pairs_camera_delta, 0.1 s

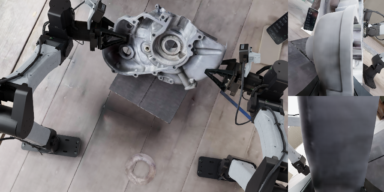R 196 -81 865, -93 -35 10, 31 -61 73, 38. L -66 -181 878, 99 9 7, -2 74 -67, 28. Camera 1066, 0 -15 -99

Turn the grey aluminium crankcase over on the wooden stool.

R: position x=-2 y=-13 z=-28 rotation rx=+18.7 ry=+6.1 rz=-2.4 grip=-38 | L: position x=-6 y=+10 z=-34 rotation rx=+15.2 ry=+3.0 rz=+1.9 grip=-28
